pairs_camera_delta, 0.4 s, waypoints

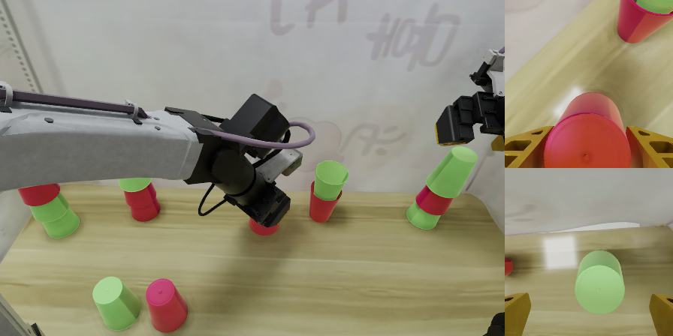R 360 -44 516, -6 35 94, 99 10 2, 82. L 22 62 569, 33 36 87, 71 51 -48, 46. Camera 544, 2 -71 -71

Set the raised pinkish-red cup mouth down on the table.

R: position x=+8 y=-2 z=+5 rotation rx=-0.6 ry=+2.3 rz=-2.5 | L: position x=-8 y=+22 z=+16 rotation rx=-1.4 ry=-1.6 rz=+0.8 grip=-10
